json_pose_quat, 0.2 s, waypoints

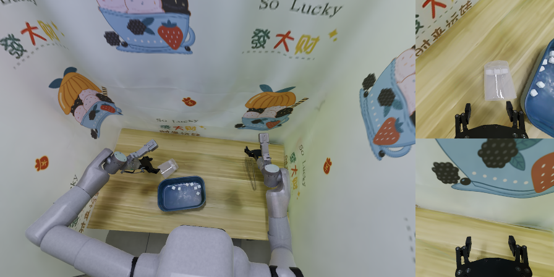R 563 -228 142, 79 14 -60, 17 -99 -1, 70. L 452 298 109, 31 -39 -86, -75 -66 2, 68. Camera 74 -11 1181, 46 3 -89, 6 -100 0
{"right": {"position": [0.563, -0.228, 0.142], "rotation": [0.041, -0.892, -0.073, -0.445], "gripper": 0.070}, "left": {"position": [0.452, 0.298, 0.109], "rotation": [0.119, 0.880, -0.397, 0.232], "gripper": 0.068}}

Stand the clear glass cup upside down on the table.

{"left": {"position": [0.467, 0.273, 0.109], "rotation": [0.081, 0.896, -0.405, 0.162], "gripper": 0.070}}
